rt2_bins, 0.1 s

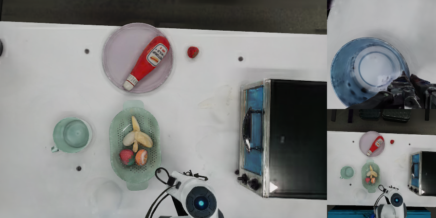R 273 -112 58, -13 -6 -99, 92 38 -14, 4. Camera 509 24 1058, 4 -3 -100, 2 -100 3

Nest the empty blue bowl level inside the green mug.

0 128 128 136 128 128 128 254
